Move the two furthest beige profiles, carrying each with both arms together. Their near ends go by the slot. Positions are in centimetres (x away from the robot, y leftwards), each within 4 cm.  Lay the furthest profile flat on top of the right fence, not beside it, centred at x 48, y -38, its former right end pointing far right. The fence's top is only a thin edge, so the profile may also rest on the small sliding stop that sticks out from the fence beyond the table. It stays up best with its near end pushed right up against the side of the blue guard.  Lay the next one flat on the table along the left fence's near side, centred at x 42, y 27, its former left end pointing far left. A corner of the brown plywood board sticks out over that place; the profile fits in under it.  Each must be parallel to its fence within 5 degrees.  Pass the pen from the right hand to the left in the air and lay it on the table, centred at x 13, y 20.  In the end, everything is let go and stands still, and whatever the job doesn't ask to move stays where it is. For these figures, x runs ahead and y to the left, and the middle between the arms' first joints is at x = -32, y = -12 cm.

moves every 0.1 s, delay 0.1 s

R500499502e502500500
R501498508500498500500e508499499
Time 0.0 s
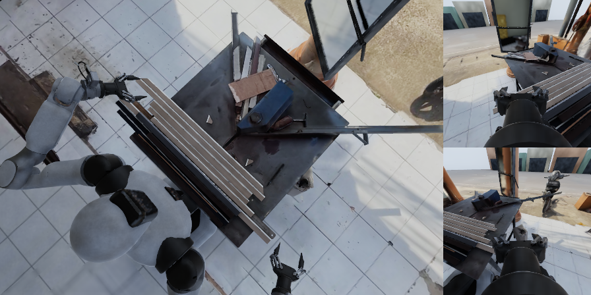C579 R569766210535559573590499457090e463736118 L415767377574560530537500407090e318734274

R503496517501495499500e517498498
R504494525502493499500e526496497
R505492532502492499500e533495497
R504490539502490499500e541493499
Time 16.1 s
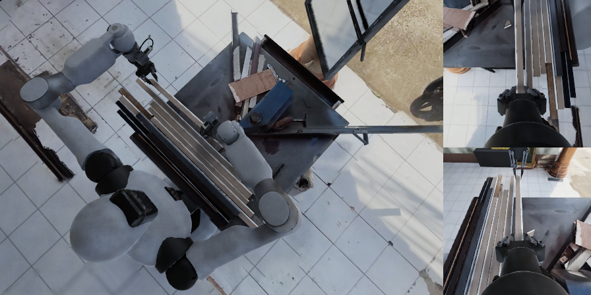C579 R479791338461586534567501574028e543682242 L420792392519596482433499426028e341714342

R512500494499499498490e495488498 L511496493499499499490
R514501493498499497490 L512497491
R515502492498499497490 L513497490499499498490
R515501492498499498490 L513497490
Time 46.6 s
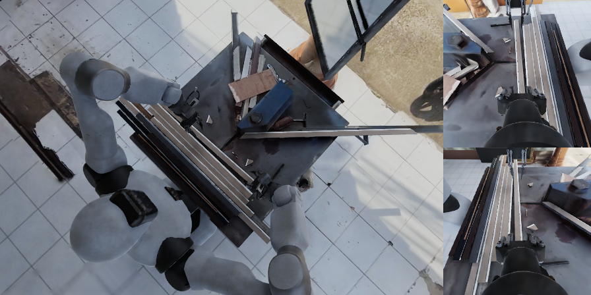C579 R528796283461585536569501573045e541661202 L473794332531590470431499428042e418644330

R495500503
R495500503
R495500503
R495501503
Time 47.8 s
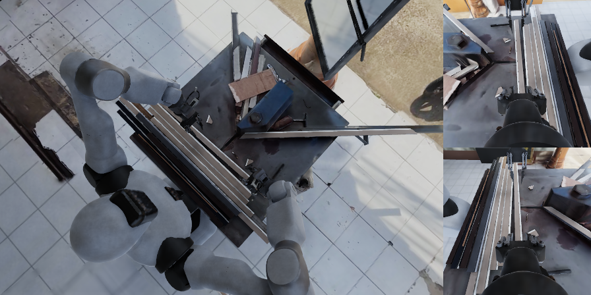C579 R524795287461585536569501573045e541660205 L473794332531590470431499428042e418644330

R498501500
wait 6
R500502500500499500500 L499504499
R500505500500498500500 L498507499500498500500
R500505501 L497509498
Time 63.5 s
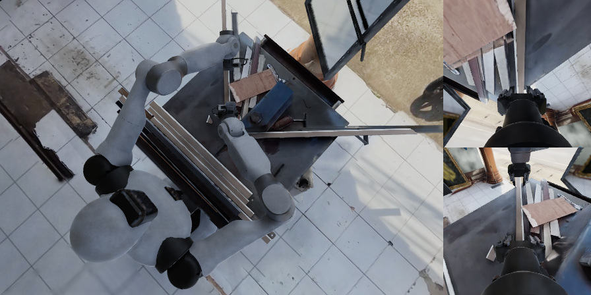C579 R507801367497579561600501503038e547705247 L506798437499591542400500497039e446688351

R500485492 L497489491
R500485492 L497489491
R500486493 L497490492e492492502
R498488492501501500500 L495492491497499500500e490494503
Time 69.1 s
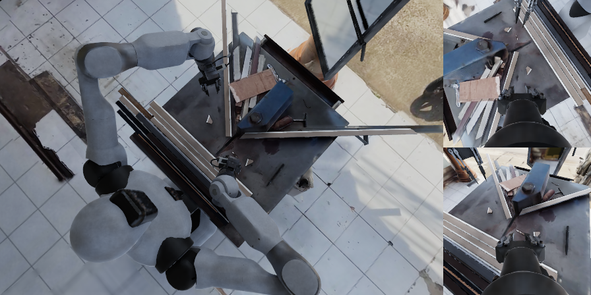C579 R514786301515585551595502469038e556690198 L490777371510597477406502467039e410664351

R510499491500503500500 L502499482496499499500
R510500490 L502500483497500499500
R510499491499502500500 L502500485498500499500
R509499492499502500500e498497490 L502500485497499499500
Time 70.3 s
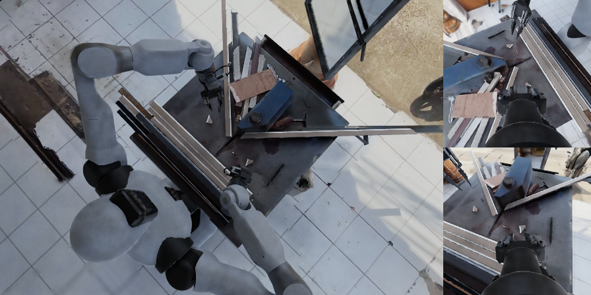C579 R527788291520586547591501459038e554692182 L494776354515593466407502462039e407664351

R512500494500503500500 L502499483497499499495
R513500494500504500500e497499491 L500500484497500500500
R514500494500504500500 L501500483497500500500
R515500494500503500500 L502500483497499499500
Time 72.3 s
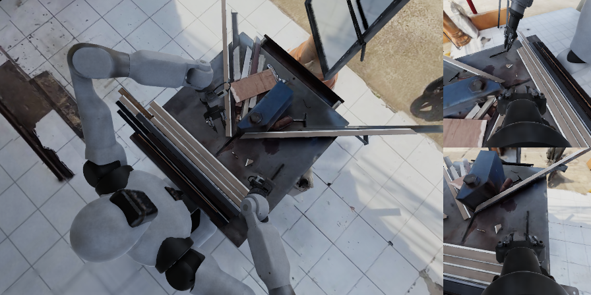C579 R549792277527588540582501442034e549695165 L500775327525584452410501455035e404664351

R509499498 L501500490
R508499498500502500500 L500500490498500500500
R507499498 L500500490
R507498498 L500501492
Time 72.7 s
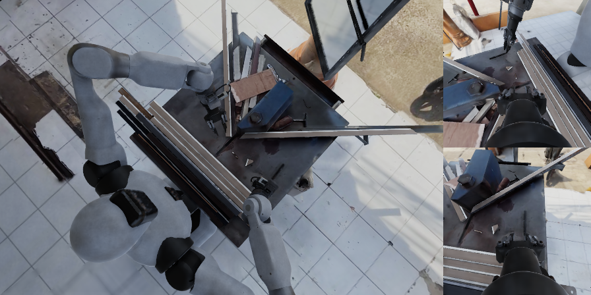C579 R551793276527588539581501441034e549695164 L500775325525583450411500455035e404664351

R507498499500502500500 L500501492499500499500
R506499499 L499501492
R506498499 L499500492498500500500
R506499499 L500499493
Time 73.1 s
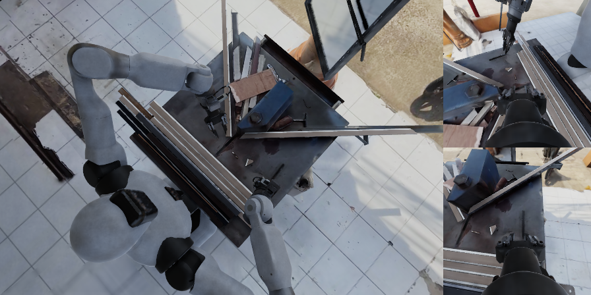C579 R553793275527588538580501440034e548695164 L501775323526582450411501455035e404664351

R506499499501502499500e498494500 L500500493
R506499498e498494500 L500501493498500500500
R505498499 L499500492
R505499499500501500500 L499500493
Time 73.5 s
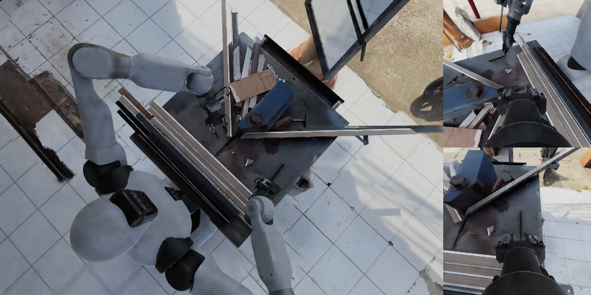C579 R554793275528588538579501439034e548694163 L501775321526582448411500454035e404664352

R506499499 L500500493499500499500
R505498499 L500500494
R504498500 L499500495
R503498501 L499500496
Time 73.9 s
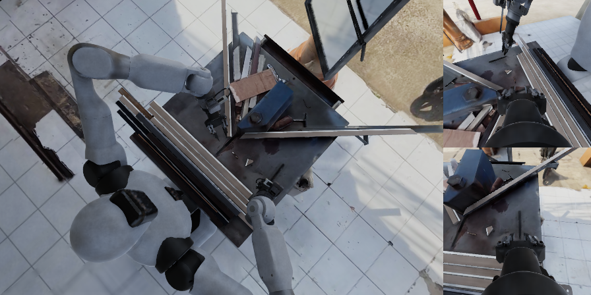C579 R556793274528588537578501438034e548694163 L501775319527581448411500454035e404665352

R502498501 L499500497
R501498501 L499500498
R501498501 L499500498
L499500498
L499500498
L499500498
L499500498
L499500498
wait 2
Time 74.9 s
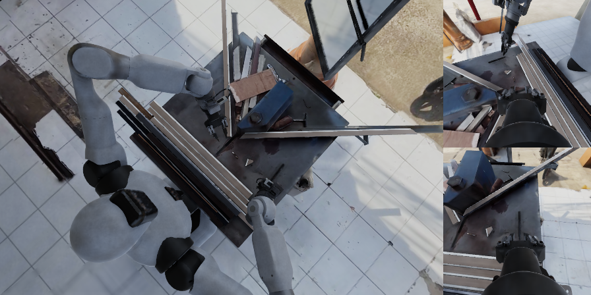C579 R556793274529588537578501438034e548694163 L501775319527581448411500454035e404665352

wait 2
R502504501500500500491
R504508502500501500491
R504510502499501500494
R502510502
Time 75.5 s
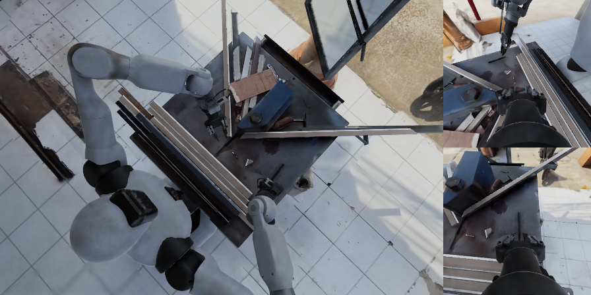C579 R557795275529588537578501437026e548694164 L501775319527581448411500454035e404665352

R502509502
R502508501
R502508501
R502507501
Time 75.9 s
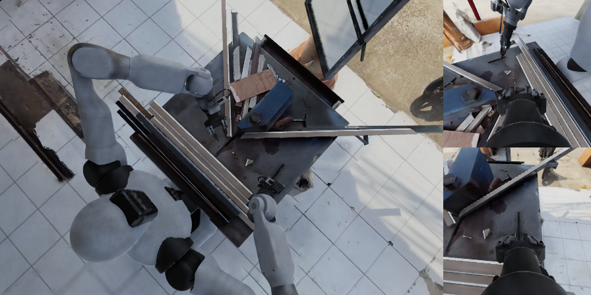C579 R558797276529588537578501437026e550694167 L501775319527581448411500454035e404665352

R501507500
R501506500
R501506500
R501506501
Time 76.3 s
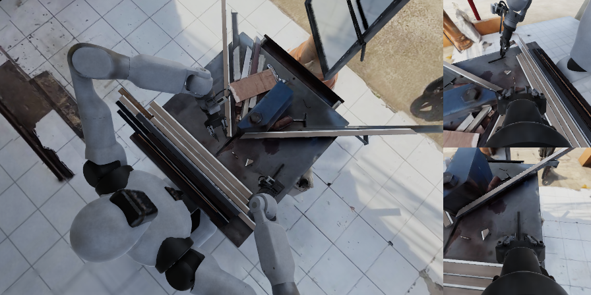C579 R559799277529588537578501437026e550694168 L501775319527581448411500454035e404665352

R501507501
R501507501
R501506501
R501506501
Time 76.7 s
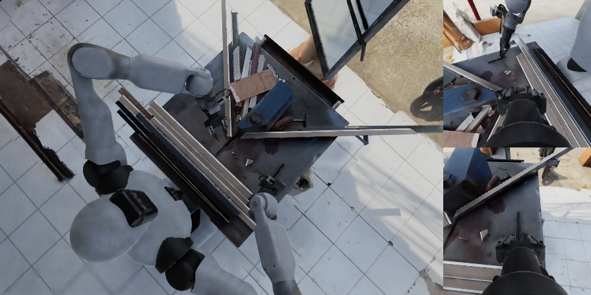C579 R560801277529588537578501437026e551694169 L501775319527581448411500454035e404665352

R500505501
R499505500
R499506499
R499505499
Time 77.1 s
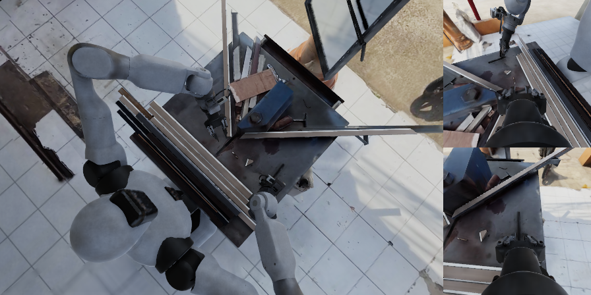C579 R560802278529588537578501437026e551695170 L501775319527581448411500454035e404665352

R499504499500500501473
R499502500500500500473
R500502499500500500483e500496503
R500502499500500500491
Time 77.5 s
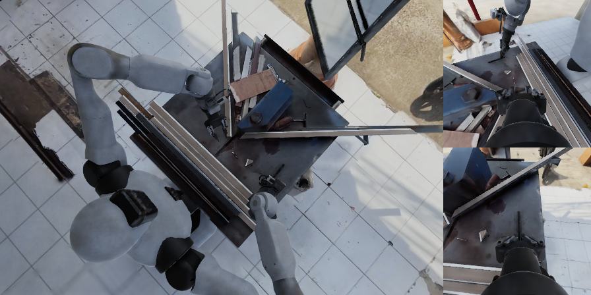C579 R560802278529588538577501437009e551694170 L501775319527581448411500454035e404665352

R499502498499500500491
R499503498499500500491
R499502499
R499502499
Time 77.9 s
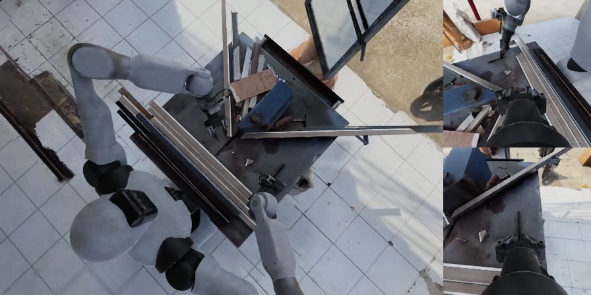C579 R560802278530588537577501437009e551694170 L501775319527581448411500454035e404665352

R499502499
R499502499
R499502499
R499502498
R499502498
R499502499
R499502499
R499502498
R499502498
R499502498
R499502499
R498496497
R496491495
R496486496
R497484498
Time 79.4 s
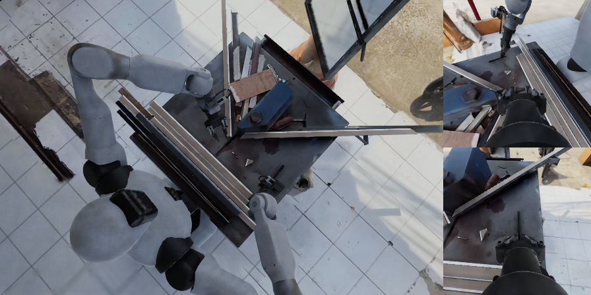C579 R559800276529589536577501437009e550693169 L501775319527581448411500454035e404665352

R497483498
R497483498
R497483498
R498486499
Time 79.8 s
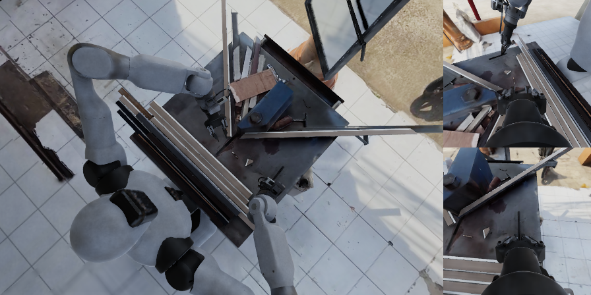C579 R557794274529589536577501437009e548693165 L501775319527581448411500454035e404665352

R495487502501497500491
R492487503501495500491
R490486505501494500491e495491497
R490486505501494499491e495488499
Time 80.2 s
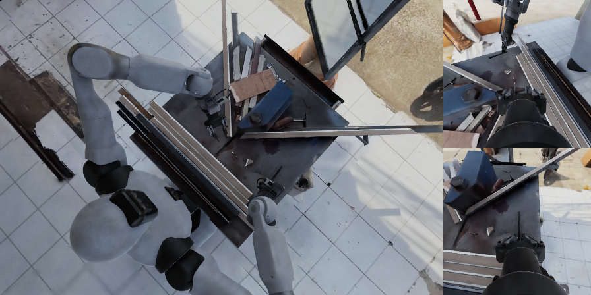C579 R555790275526588538581502441009e547692162 L501775319527581448411500454035e404665352

R490487503500494499491
R492490502500495500491
R491493506501494500491
R489495509501492500491
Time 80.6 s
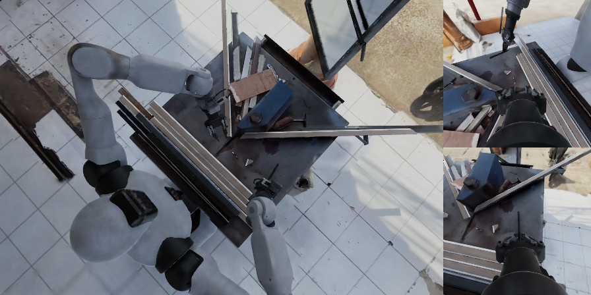C579 R550787276523588541586501449009e545688162 L501775319527581448411500454035e404665352

R487496509500491500491e499487507
R487496509500491499491e498483509
R489497508500491499491
R487498508501490500491
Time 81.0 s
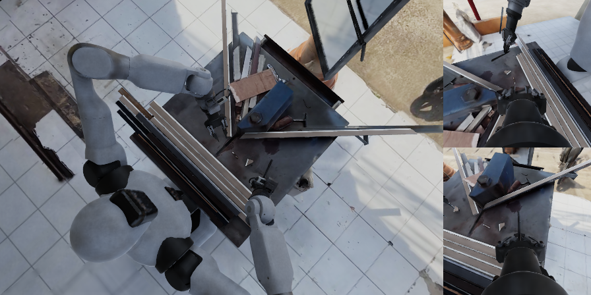C579 R545786279518588543592501461009e545684165 L501775319527581448411500454035e404665352

R488498509501490500491
R488497509500491500491e497479513
R489497509500491500491e496473516
R492497508500491498491
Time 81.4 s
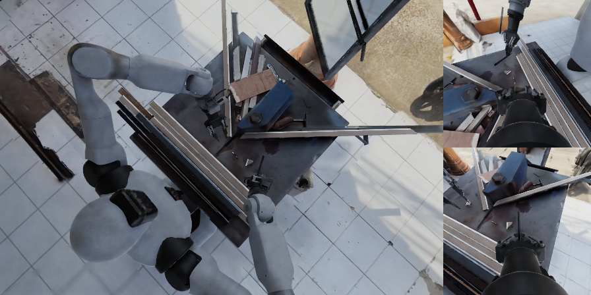C579 R539786283511588545596501474009e545680168 L501775319527581448411500454035e404665352

R490498508500492499491
R488497508500491500491
R489497509500491500491e495478516
R489497510501491500491e493473520
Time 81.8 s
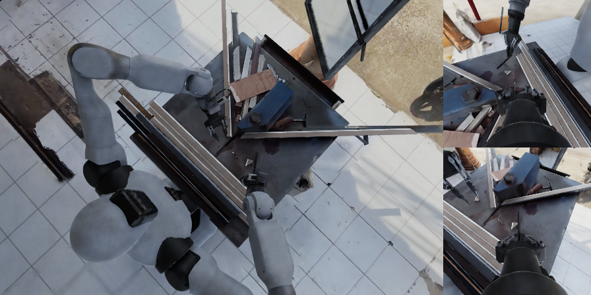C579 R534785285505588546599502485009e544676172 L501775319527581448411500454035e404665352

R491497508500491499491
R491498507500492499491
R490498509500491499491e495483517
R487498509500490500491e493479520
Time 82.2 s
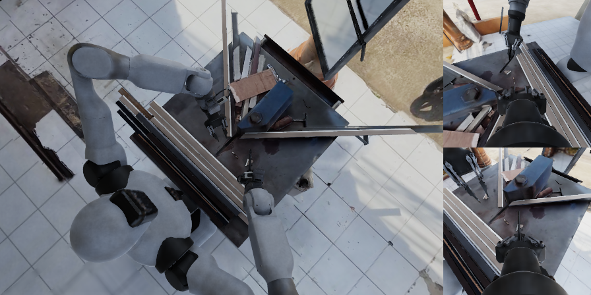C579 R530785288500588547600502497009e543669178 L501775319527581448411500454035e404665352

R490497508500491499491
R491497508501492499491
R489497510501491500491e494487517
R487498510500490500491e493483521
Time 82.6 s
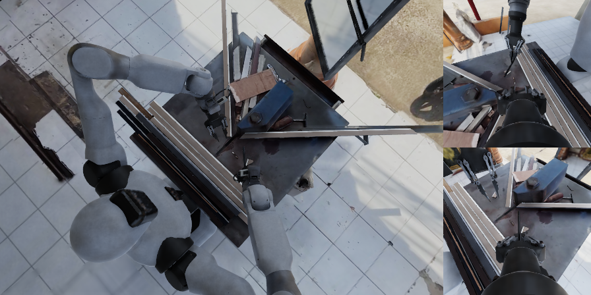C579 R524784291493588547599502511009e541664185 L501775319527581448411500454035e404665352

R491498509500491499491
R490497509500492500491
R493498506500495500491e495492512
R494498506501495499491e494490512
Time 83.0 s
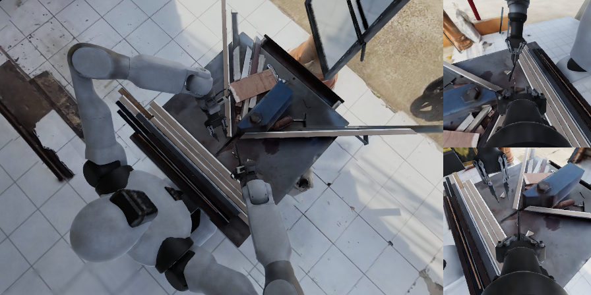C579 R520784294488588545598502522009e539660191 L501775319527581448411500454035e404665352

R494498506501494499491
R493498506500494500491
R492498507500494500491
R493498507500494500491
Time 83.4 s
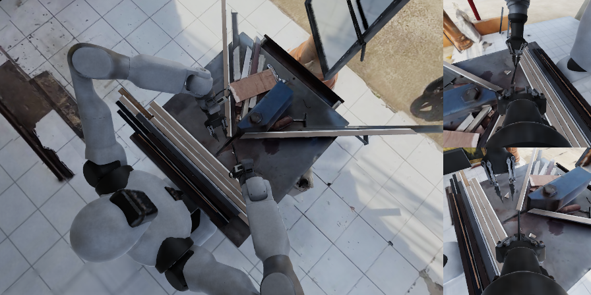C579 R518784296485588544596501529009e538658195 L501775319527581448411500454035e404665352

R493498506501495500491
R495498505501496500491e495494508
R494498504500496500491e495493509
R497498504500497499491
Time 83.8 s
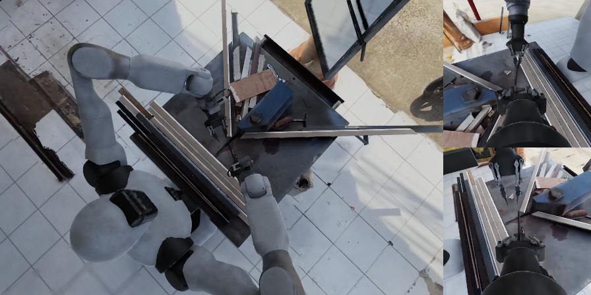C579 R515784297482588543594502535009e538657198 L501775319527581448411500454035e404665352

R497497505501497499491
R495498504500496500491
R495498504500496500491
R496498505501497500491
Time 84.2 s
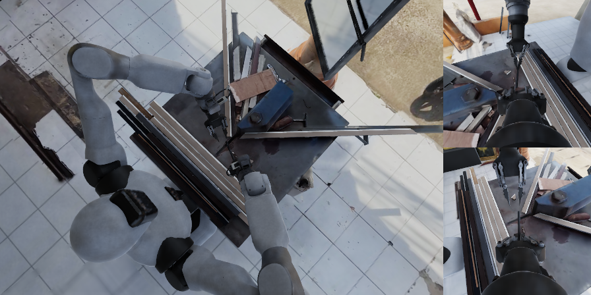C579 R514783298481588543592501539009e537656200 L501775319527581448411500454035e404665352

R496498504501497500491
R495499504500497500491
R495498504500497500491
R495498504500496500491
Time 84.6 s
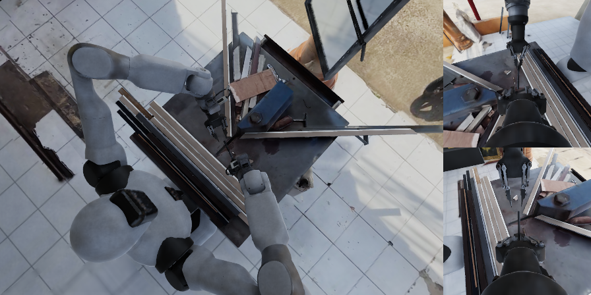C579 R512783299479588542591501542009e537656201 L501775319527581448411500454035e404665352

R496498504501496500491
R496498505501497500491
R496499504
R498499503
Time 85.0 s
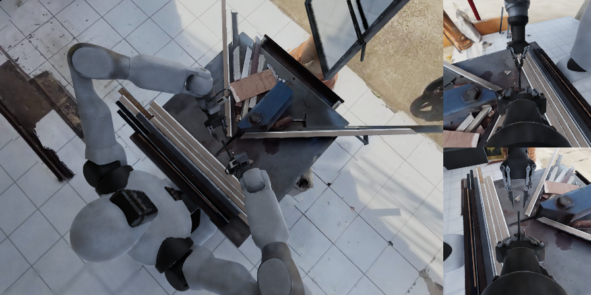C579 R511783300478588541589501546009e537656202 L501775319527581448411500454035e404665352

R499499502
R499498502
R499498502
R499498502
R499499501
R499499501
R500499501
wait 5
L501503498499500500491
L502506495499500500491
L503508494500500500494
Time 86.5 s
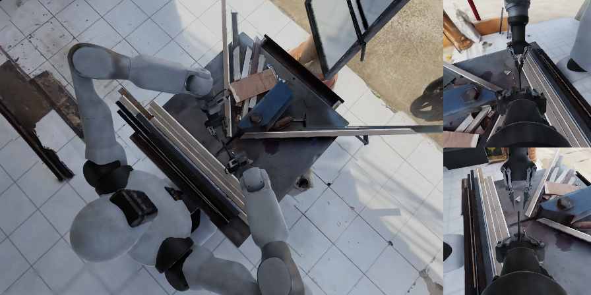C579 R511783300477588541589501546009e537656203 L501776318527580447411500454028e405665352

L502507494
L501507494
L501506495
L501506496
